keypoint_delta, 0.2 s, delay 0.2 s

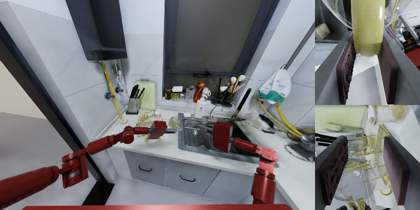R 306 457 455, -57 28 77, 13 96 -25, 30. L 115 458 432, 93 27 24, 33 -91 -25, 17. Base. Camera 844, 0 50 86, 100 0 0

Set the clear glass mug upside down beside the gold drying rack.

R500500500499496501501504499 L481488508483563479489525481 B500500500
